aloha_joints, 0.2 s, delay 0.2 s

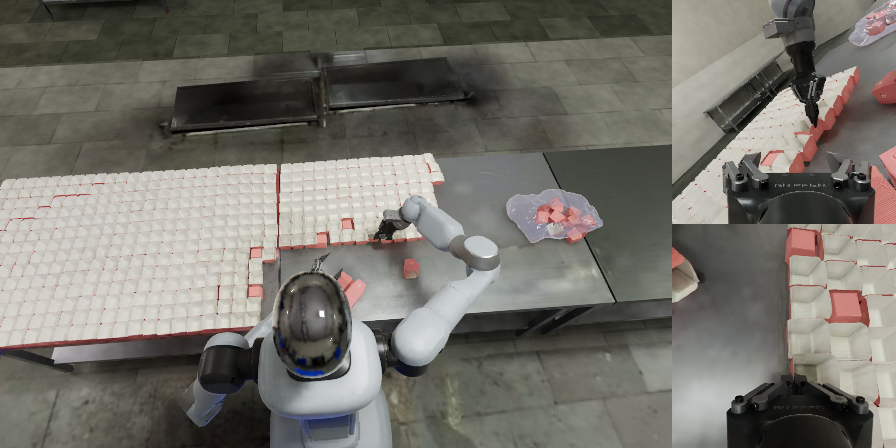R joints 9 44 -74 66 28 -2 -52, 567 -244 52, 12 42 -90, 99 0 14, 2. L joints 78 -64 8 -114 22 15 3, 428 -67 143, 76 -61 -24, -62 -55 -56, 79. Camera -186 -28 1428, 52 -4 -85, -7 -100 0
[1.369, -1.121, 0.134, -1.985, 0.378, 0.270, 0.048, 0.78, 0.163, 0.768, -1.285, 1.149, 0.494, -0.039, -0.901, 0.02]

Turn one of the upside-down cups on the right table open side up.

[1.400, -1.167, 0.084, -1.984, 0.234, 0.262, 0.074, 0.79, 0.145, 0.780, -1.286, 1.129, 0.491, -0.026, -0.888, 0.00]
